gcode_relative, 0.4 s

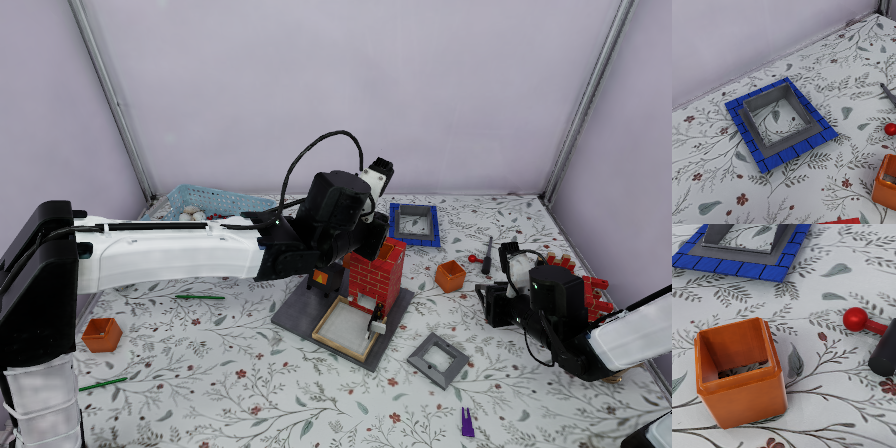R 337 -277 77, 87 23 -44, 22 -97 -6, 39. L 347 -41 251, 79 -49 -36, -56 -82 -12, 35. Camera -184 17 678, 77 1 -64, 1 -100 -1

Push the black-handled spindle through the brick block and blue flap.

T1 G91 G1 X15.3 Y-17.9 Z-17.0 A-0.8 B3.6 C-8.2 S38.9
T2 G91 G1 X6.2 Y-7.9 Z-15.2 A2.7 B-3.1 C1.9 S23.4
